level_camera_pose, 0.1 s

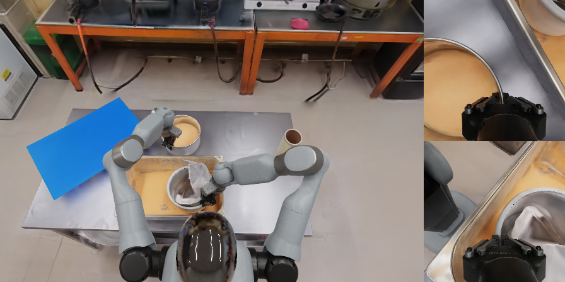R -56 1195 386, -37 92 -15, -58 -10 81, 6. L -235 1223 728, 0 100 0, -52 0 -85, 6. Camera 1304, 0 84 54, 100 0 0
R486799347463592485442490581006 L441806432500600500448500415006

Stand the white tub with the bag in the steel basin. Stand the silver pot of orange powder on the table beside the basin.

R486799347463592485442490581030 L441806432500600500448500415040
